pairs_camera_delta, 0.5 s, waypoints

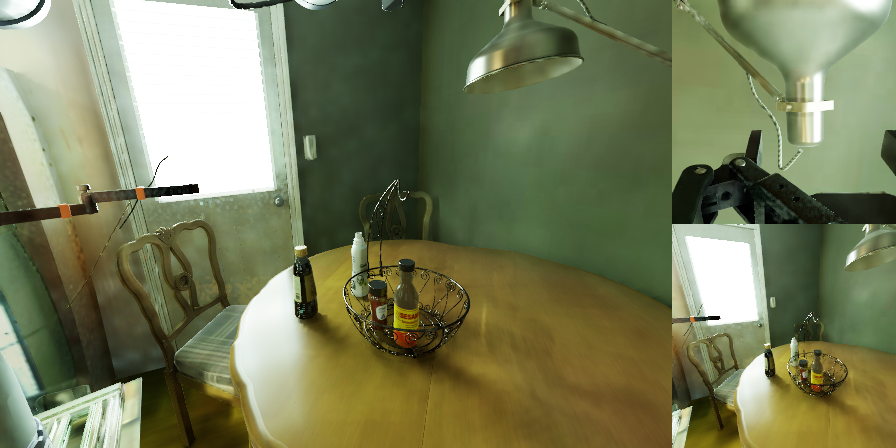R 260 -433 484, 85 8 52, -51 -13 85, 87. Camera 469, -5 -96 -27

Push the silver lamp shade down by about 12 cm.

position x=+25 y=-24 z=+9 rotation rx=+0.9 ry=+1.8 rz=-3.3 grip=+1
